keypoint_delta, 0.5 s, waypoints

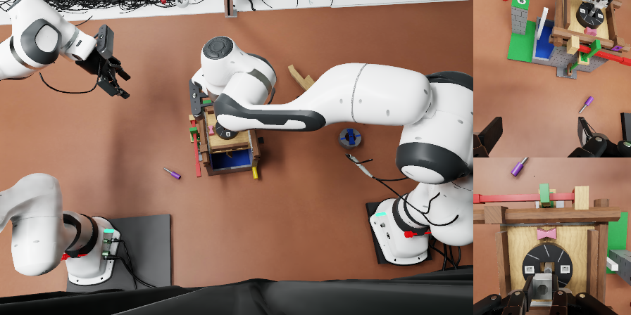R -43 928 475, 1 100 -1, -13 1 99, 26. L -360 896 577, 51 84 -16, 16 -28 -94, 88. Camera 1171, -1 94 35, 100 1 0

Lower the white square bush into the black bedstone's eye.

R495513502495500529502499478 L500500500500500500501500500
